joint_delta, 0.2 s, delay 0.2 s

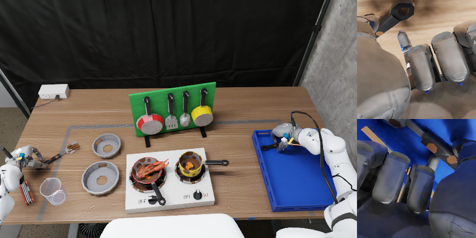R joints -25 -56 -29 -56 -51 31 16, 611 -475 15, 2 -19 -98, -100 2 -3, 25, tips -62 -146 232, -58 -178 232, -30 -144 134, -9 -147 130, 10 -154 122. L joints 60 54 -1 -79 28 4 -17, 550 555 29, 14 -15 -98, 75 66 1, 32, tips -62 147 224, -61 188 225, -30 153 127, -9 155 124, 10 161 115. Camera -88 3 1013, 66 -3 -75, -4 -100 0

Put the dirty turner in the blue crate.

R500500500500500500500503t500499500i500500500m500500500 L478489524526509491512502t500501500i500499500r500500500
